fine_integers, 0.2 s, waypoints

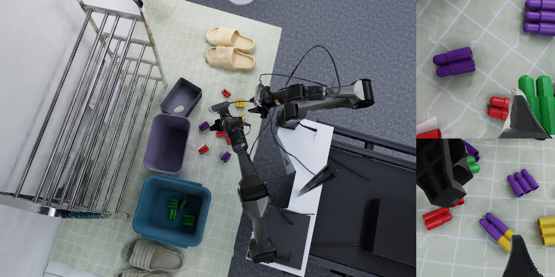R 171 -275 134, 65 7 -75, 10 -100 -1, 41. L 277 -182 85, 21 -31 -93, -83 -56 -1, 27. Camera 239 219 1309, 6 -25 -97, -97 -26 0
17139,-27535,13355,-28967,-1343,-10828,4069,27704,-18162,8537,25814,-13761,5050,2748

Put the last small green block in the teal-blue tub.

17097,-27507,13313,-28972,-1420,-10830,4164,27700,-18136,8547,25775,-13830,4998,0
